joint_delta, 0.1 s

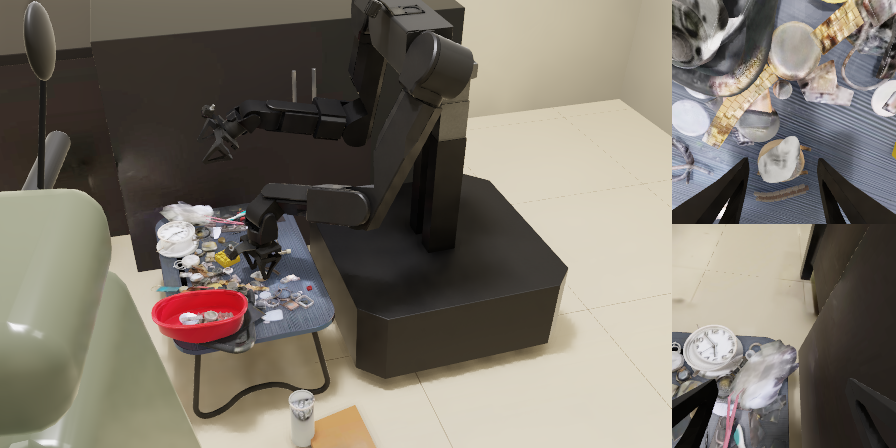R joints -6 10 0 -98 -2 0 50, 596 -269 225, 81 -8 -58, 0 -99 14, 99. L joints 27 -2 -54 62 53 66 -53, 515 58 22, 9 4 -100, 40 -92 0, 54. Torso joints 243. Base. Camera 758 1598 1227, -23 -79 -56, -96 28 0

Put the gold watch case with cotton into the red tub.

R500500500500500500500501 L498500500500500500500502 B500500500
